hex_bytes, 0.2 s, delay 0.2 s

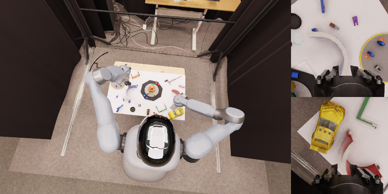R 333 1288 376, 24 94 24, -71 0 70, 30. L -155 1306 543, 1 100 -1, -77 1 64, 30. Camera 1400, 1 95 31, 100 -1 0

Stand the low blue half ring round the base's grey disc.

800800800800800800B468058188327F781381BB5D
